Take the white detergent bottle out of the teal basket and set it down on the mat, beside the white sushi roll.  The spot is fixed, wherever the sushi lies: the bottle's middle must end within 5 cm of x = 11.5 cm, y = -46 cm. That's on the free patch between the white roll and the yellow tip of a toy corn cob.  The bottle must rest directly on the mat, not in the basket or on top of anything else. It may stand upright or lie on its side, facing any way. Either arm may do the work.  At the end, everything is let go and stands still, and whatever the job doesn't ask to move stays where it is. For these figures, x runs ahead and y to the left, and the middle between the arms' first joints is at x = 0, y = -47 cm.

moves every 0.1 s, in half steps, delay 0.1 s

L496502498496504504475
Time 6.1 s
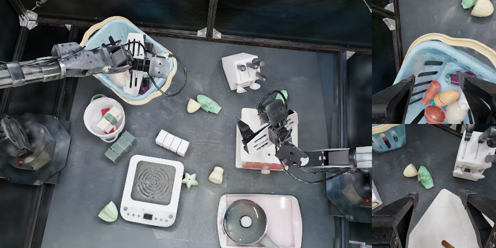C573 R542731332453553570584503554057 L481735363547582533491542410057

L492504499495508511475
L484506498488512517486
L478502502484514522500
L476502505481516526500
L476504501479518526500
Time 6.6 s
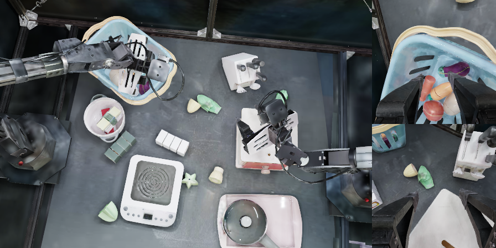C573 R542731332453553570584503554057 L477738361539590522475534409033

L476502501479518526500
L476502501479518526500
L474502501481518528500
L474504501481518528500
L474502501481518528500
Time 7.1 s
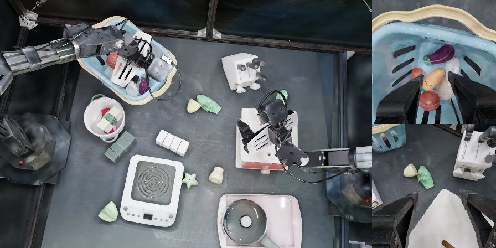C573 R542731332453553570584503554057 L471740359518598503454512412033

L476502501481518526500
L484496504488512517500
L488498503489508513500
L489498505491508513500
L485498506490510515500
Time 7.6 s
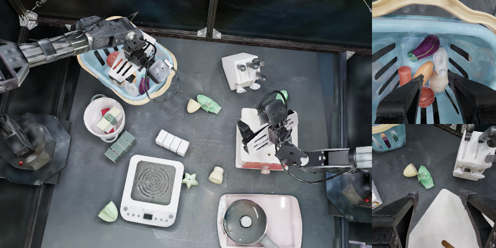C573 R542731332453553570584503554057 L466742358501600491443493418033

L487496505491508513500
L489494505493508511500
L490494505493508511500
L494494505495506507500
L499492506
